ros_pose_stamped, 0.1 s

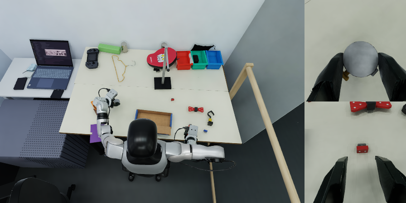R 195 -274 51, 83 -15 -54, -17 -98 0, 36. L 374 218 70, 47 -43 -77, -65 -76 2, 42. Camera -186 -34 1072, 49 1 -87, 3 -100 1
right_pose: {position: {x: 0.1954, y: -0.2740, z: 0.0507}, orientation: {x: 0.873, y: -0.075, z: 0.480, w: 0.043}}
right_gripper: {position: 0.0358}
left_pose: {position: {x: 0.3739, y: 0.2178, z: 0.0702}, orientation: {x: 0.883, y: -0.323, z: 0.316, w: 0.129}}
left_gripper: {position: 0.0417}

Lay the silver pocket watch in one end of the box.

right_pose: {position: {x: 0.1955, y: -0.2743, z: 0.0510}, orientation: {x: 0.873, y: -0.075, z: 0.480, w: 0.043}}
right_gripper: {position: 0.0356}
left_pose: {position: {x: 0.3570, y: 0.1606, z: 0.1145}, orientation: {x: 0.842, y: -0.410, z: 0.323, w: 0.136}}
left_gripper: {position: 0.0313}
